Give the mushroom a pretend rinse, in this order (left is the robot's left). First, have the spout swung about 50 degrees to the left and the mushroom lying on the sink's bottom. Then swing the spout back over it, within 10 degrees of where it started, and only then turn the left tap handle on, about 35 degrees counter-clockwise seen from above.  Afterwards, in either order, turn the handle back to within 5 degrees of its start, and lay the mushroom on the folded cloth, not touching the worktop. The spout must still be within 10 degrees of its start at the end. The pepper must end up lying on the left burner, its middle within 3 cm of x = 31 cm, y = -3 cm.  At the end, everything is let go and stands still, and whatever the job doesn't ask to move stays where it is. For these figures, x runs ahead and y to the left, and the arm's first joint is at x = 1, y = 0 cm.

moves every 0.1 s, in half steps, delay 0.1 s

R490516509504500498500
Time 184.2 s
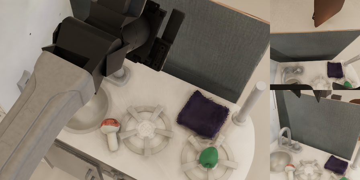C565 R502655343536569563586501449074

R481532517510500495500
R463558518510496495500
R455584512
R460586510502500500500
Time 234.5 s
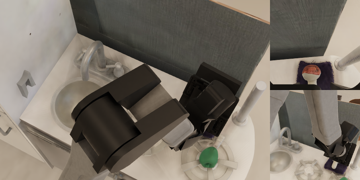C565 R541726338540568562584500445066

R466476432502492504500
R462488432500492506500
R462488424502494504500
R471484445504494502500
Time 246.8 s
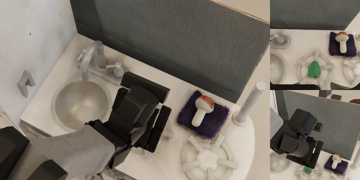C565 R501717325530576557589499455065

R500496504
R500496504
R500496504
R500496504
R500496504
R500496504
R500496504
hold
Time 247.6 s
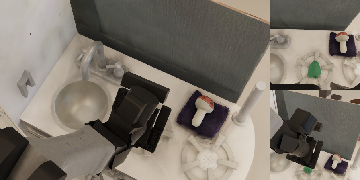C565 R501717325530576557589499455065

hold
hold
hold
hold
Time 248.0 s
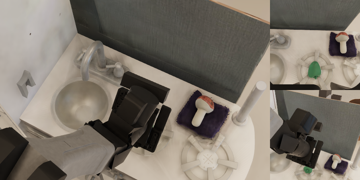C565 R501717325530576558589499455065

hold
hold
hold
hold
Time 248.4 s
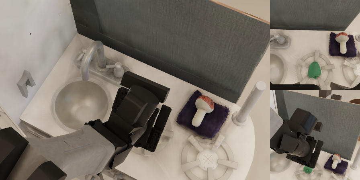C565 R501717325530576558589499455065

hold
hold
hold
hold
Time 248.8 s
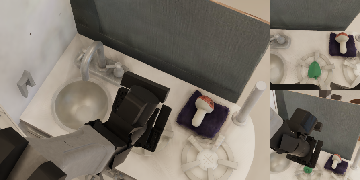C565 R501717325530576558589499455065

done
